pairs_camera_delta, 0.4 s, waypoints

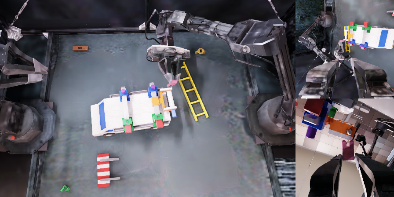R 84 -64 709, 7 99 -13, 89 -1 45, 18. L -213 -48 422, 72 21 66, -68 38 62, 22. Camera 822, 1 -34 -94

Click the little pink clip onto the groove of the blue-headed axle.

R: position x=+2 y=-2 z=+2 rotation rx=-0.1 ry=+0.1 rz=+0.5 grip=-18 | L: position x=+0 y=+0 z=+0 rotation rx=+0.0 ry=+0.1 rz=-0.1 grip=-1
